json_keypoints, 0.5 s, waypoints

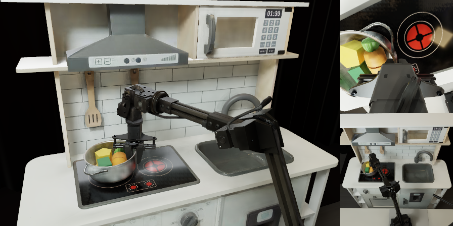R 365 162 113, 3 0 -100, -44 -90 -2, 7. Camera -192 341 462, 83 -40 -37, -43 -90 2
{"arm": {"points": [362.2, 161.2, 233.4, 371.3, 173.9, 113.7, 359.3, 149.4, 113.3]}}

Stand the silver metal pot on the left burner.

{"arm": {"points": [363.0, 161.7, 223.8, 375.2, 180.8, 104.2, 356.9, 145.1, 103.4]}}
